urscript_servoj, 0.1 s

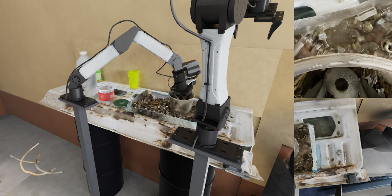R joints -14 76 98 -84 -6 -11, 270 -358 411, 49 -1 -87, -2 -100 0, 98. L joints -53 145 113 -40 -16 -40, 368 -102 67, 40 -8 -91, -19 -98 0, 34. Camera -448 -387 440, 77 50 -40, 54 -84 0
servoj([-0.2363, 1.3246, 1.7169, -1.4658, -0.1021, -0.1869]) # right
rq_move(0) # right
servoj([-0.9246, 2.5304, 1.9742, -0.6917, -0.2747, -0.6946]) # left
rq_move(168) # left

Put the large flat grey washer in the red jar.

servoj([-0.9269, 2.4819, 1.9832, -0.7288, -0.2645, -0.6990]) # left
rq_move(197) # left
